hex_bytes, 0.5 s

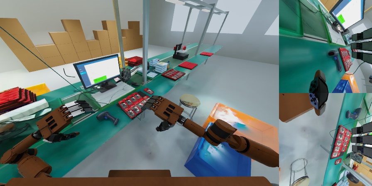R 114 531 372, 4 99 9, -3 10 -99, 114, tips -129 -30 147, -226 -162 111, -203 -195 108, -176 -221 95. L -427 556 355, 1 94 33, -1 -33 94, 121, tips -131 38 143, -217 178 106, -191 208 105, -161 233 94. Base. Camera 672, 0 61 79, 100 0 0

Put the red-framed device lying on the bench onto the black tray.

8008008008008008000008008008008008008008008008008008008008008008008008008000008008008008008008008008008008008008008F377B89F
